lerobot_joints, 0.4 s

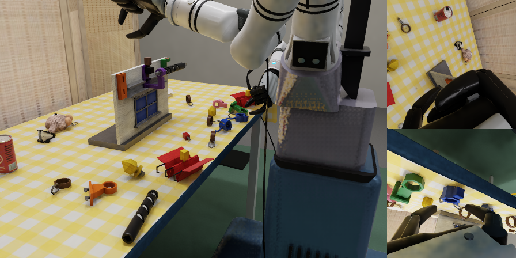R joints -5 -105 85 -60 110 99 -9, 204 -222 44, 68 22 -70, -47 87 -17, 44, tips -7 68 134, -6 132 141, -14 89 85, -32 88 81, -51 93 79. L joints 1 -63 -26 -131 95 71 63, 364 265 338, 66 -14 -73, 66 -36 66, 29, tips 13 70 134, 15 122 140, 20 86 84, 37 87 77, 55 94 73. Camera -49 878 391, 36 -86 -35, -92 -39 0
{"right_j1.pos": -4.5, "right_j2.pos": -105.0, "right_j3.pos": 85.0, "right_j4.pos": -59.9, "right_j5.pos": 110.3, "right_j6.pos": 98.6, "right_j7.pos": -8.8, "right_grip.pos": 42, "right_thumb_x.pos": -6.8, "right_thumb_y.pos": 67.7, "right_thumb_z.pos": 134.5, "right_index_x.pos": -5.8, "right_index_y.pos": 131.8, "right_index_z.pos": 141.5, "right_middle_x.pos": -13.9, "right_middle_y.pos": 88.6, "right_middle_z.pos": 85.4, "right_ring_x.pos": -31.9, "right_ring_y.pos": 88.0, "right_ring_z.pos": 81.1, "right_little_x.pos": -51.1, "right_little_y.pos": 93.5, "right_little_z.pos": 78.7, "left_j1.pos": 1.5, "left_j2.pos": -62.9, "left_j3.pos": -25.6, "left_j4.pos": -130.7, "left_j5.pos": 95.1, "left_j6.pos": 71.3, "left_j7.pos": 63.5, "left_grip.pos": 28, "left_thumb_x.pos": 13.1, "left_thumb_y.pos": 69.8, "left_thumb_z.pos": 133.8, "left_index_x.pos": 15.5, "left_index_y.pos": 121.7, "left_index_z.pos": 140.2, "left_middle_x.pos": 20.2, "left_middle_y.pos": 86.1, "left_middle_z.pos": 83.8, "left_ring_x.pos": 37.4, "left_ring_y.pos": 87.4, "left_ring_z.pos": 77.2, "left_little_x.pos": 55.5, "left_little_y.pos": 94.1, "left_little_z.pos": 72.5}

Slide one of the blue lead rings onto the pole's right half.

{"right_j1.pos": -3.0, "right_j2.pos": -105.7, "right_j3.pos": 85.1, "right_j4.pos": -57.0, "right_j5.pos": 110.3, "right_j6.pos": 98.6, "right_j7.pos": -10.1, "right_grip.pos": 49, "right_thumb_x.pos": -6.9, "right_thumb_y.pos": 68.5, "right_thumb_z.pos": 134.4, "right_index_x.pos": -5.7, "right_index_y.pos": 131.0, "right_index_z.pos": 141.3, "right_middle_x.pos": -13.9, "right_middle_y.pos": 88.6, "right_middle_z.pos": 85.4, "right_ring_x.pos": -31.9, "right_ring_y.pos": 88.0, "right_ring_z.pos": 81.1, "right_little_x.pos": -51.1, "right_little_y.pos": 93.5, "right_little_z.pos": 78.7, "left_j1.pos": 1.5, "left_j2.pos": -62.9, "left_j3.pos": -25.6, "left_j4.pos": -130.7, "left_j5.pos": 95.1, "left_j6.pos": 71.3, "left_j7.pos": 63.5, "left_grip.pos": 32, "left_thumb_x.pos": 13.1, "left_thumb_y.pos": 70.0, "left_thumb_z.pos": 133.7, "left_index_x.pos": 15.5, "left_index_y.pos": 121.7, "left_index_z.pos": 140.1, "left_middle_x.pos": 20.2, "left_middle_y.pos": 86.1, "left_middle_z.pos": 83.8, "left_ring_x.pos": 37.4, "left_ring_y.pos": 87.4, "left_ring_z.pos": 77.2, "left_little_x.pos": 55.5, "left_little_y.pos": 94.1, "left_little_z.pos": 72.5}
